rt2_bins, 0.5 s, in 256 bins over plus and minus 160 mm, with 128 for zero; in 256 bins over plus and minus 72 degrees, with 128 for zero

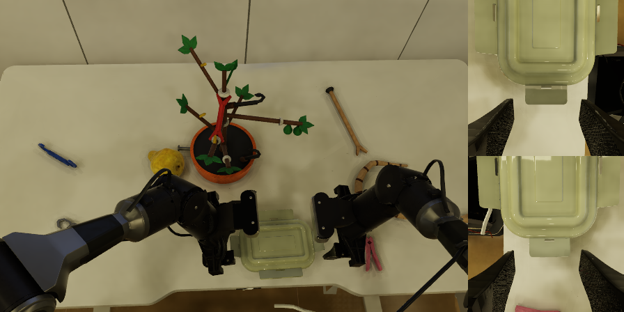R 275 -195 78, -3 31 -95, 100 8 -1, 61. L 261 -7 77, 2 -33 -94, -100 -8 1, 61. Camera -2 0 855, 50 -2 -86, 1 -100 3

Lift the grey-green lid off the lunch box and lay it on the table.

0 128 130 120 128 128 128 101 128 125 120 128 128 128 100
